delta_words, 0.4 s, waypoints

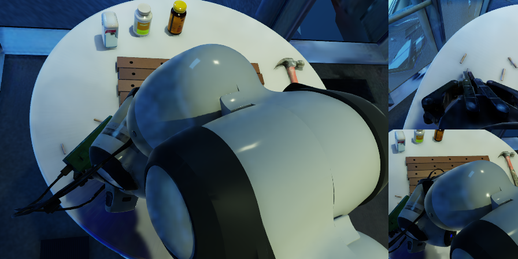R -101 835 368, -58 71 40, 58 1 82, 6. Camera 850, 19 85 49, 98 -21 0

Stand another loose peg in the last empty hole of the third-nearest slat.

R right 2 up 2 away 1 close 6
